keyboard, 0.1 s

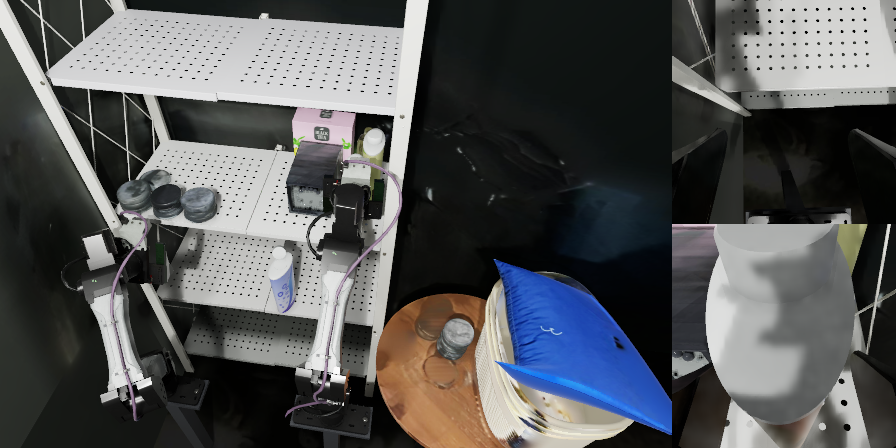R 47 742 794, 13 8 99, 99 0 -13, 81. L -467 937 721, 17 56 81, 98 -4 -18, 87. Camera 1234, 0 73 68, 100 0 0

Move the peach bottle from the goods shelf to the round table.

R> w2 x1
